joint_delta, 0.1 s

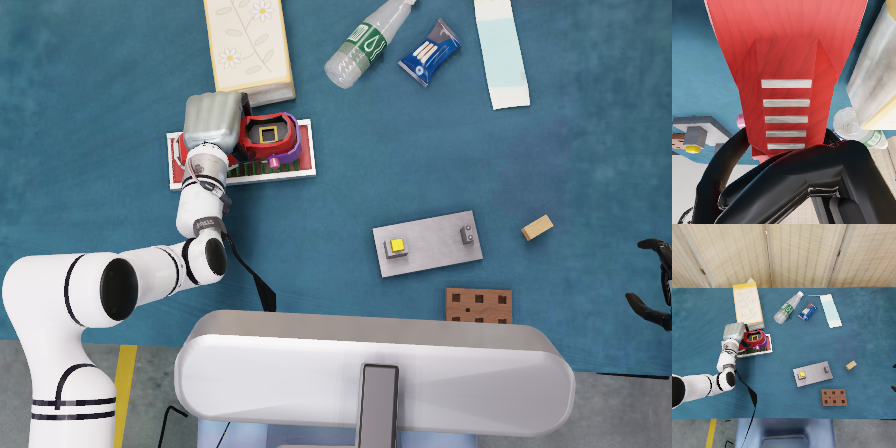R joints -5 -63 16 -92 -96 77 4, 328 -409 213, 39 64 -66, 88 -4 48, 66, tips -28 91 126, -41 143 140, -43 79 92, -54 79 74, -68 84 61. L joints -90 -89 14 -76 -10 50 16, 540 151 112, 10 -66 -74, 99 14 1, 54, tips 34 86 126, 53 135 138, 49 78 87, 63 78 74, 72 83 55. Camera 209 1 1117, 19 1 -98, 3 -100 0

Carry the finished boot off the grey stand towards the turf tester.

R500500500500500500500506t500500500m500500500r500500500 L509484500514507506497477t500500500i500500500r500500500
